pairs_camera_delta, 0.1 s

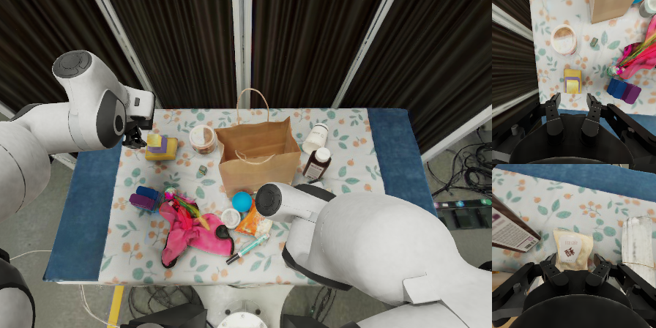R 208 141 858, 50 21 84, 28 88 -38, 80. L -297 -90 810, 3 27 96, -2 96 -27, 55. Camera 879, -2 -39 -92

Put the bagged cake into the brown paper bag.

R: position x=+0 y=-1 z=+1 rotation rx=+1.9 ry=+4.9 rz=-2.7 grip=-1 | L: position x=-4 y=-1 z=-23 rotation rx=-3.2 ry=-0.2 rz=-0.4 grip=+1
